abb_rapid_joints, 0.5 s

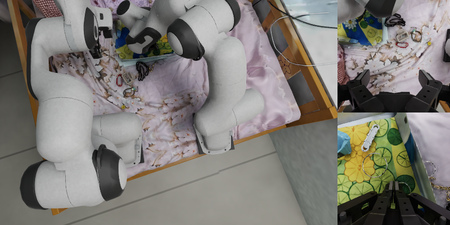R joints 16 32 15 -122 -29 133 117, 439 2 31, -12 -33 -94, -95 32 1, 2. L joints 0 -40 0 -153 1 113 46, 335 220 339, -1 2 -100, -100 3 1, 85. Camera -102 9 1214, 15 -2 -99, -14 -99 0
T_ROB_R: MoveAbsJ [15.7,32.1,14.9,-121.7,-28.9,132.8,116.5], vmax, fine, tool0;
T_ROB_R: g_MoveTo 1.8;
T_ROB_L: MoveAbsJ [-0.5,-39.5,-0.3,-152.8,1.0,112.8,45.6], vmax, fine, tool0;
T_ROB_L: g_MoveTo 84.9;

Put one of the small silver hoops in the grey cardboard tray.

T_ROB_R: MoveAbsJ [15.8,32.0,14.5,-120.3,-29.2,132.1,114.8], vmax, fine, tool0;
T_ROB_R: g_MoveTo 0.5;
